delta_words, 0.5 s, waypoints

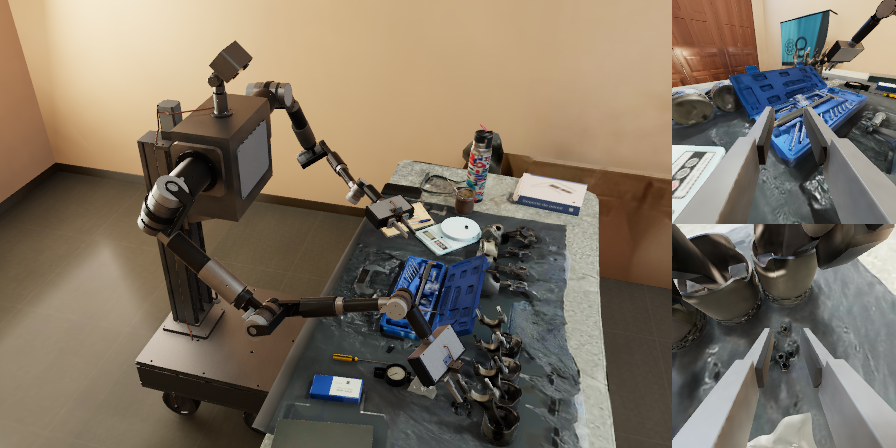R 321 1242 1045, 52 75 -42, -64 2 -77, 22. L 249 1193 1688, 51 17 -85, -86 -1 -51, 25. Base. Head 0 43. Camera 1304, 0 56 83, 100 0 0

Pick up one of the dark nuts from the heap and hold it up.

R right 22 down 24 near 13 tipnear 3 cw 7 tipright 1 close 1 L right 0 tipaway 0 close 1 B500500500 E500499
